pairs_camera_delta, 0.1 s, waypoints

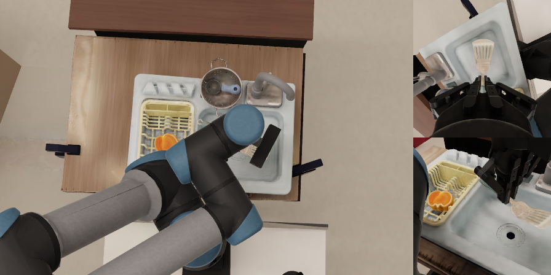R 57 0 1425, -5 9 99, -47 88 -10, 9. Camera 1539, 1 -15 -99

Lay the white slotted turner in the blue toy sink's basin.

position x=+17 y=+8 z=+12 rotation rx=+0.3 ry=-0.8 rz=+10.3 grip=-9
